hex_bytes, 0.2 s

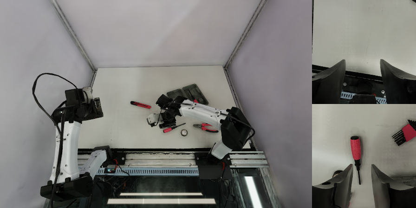R 47 767 308, -32 94 -8, -33 -3 94, 32. L -342 643 318, -11 82 56, 98 0 20, 60. Camera 851, -2 86 51, 100 3 0

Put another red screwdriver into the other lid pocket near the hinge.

8017FF8008077FA7FDA5480080080080080080050D
